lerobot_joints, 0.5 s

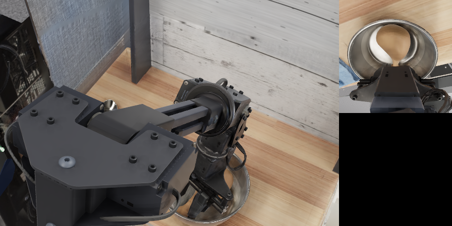R joints 0 17 23 7 68 13, 254 12 36, -32 11 -94, -33 -94 1, 25. Camera -14 -109 599, 53 29 -79, 48 -87 0
{"j1.pos": 0.4, "j2.pos": 17.1, "j3.pos": 23.1, "j4.pos": 6.7, "j5.pos": 68.2, "j6.pos": 13.4, "grip.pos": 48}

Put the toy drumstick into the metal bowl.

{"j1.pos": 0.2, "j2.pos": 12.5, "j3.pos": 21.6, "j4.pos": 6.2, "j5.pos": 74.6, "j6.pos": 14.4, "grip.pos": 47}
